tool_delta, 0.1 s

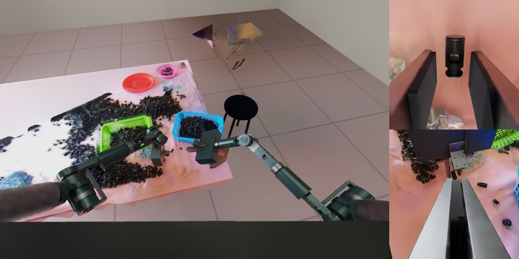R -22 717 406, -76 61 20, 24 0 97, 0. L -190 897 444, 0 100 0, 4 0 -100, 21. Base. Camera 911, 0 80 59, 100 0 0

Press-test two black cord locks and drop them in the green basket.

R500500500500500500500 L498501502500500500481 B500500500
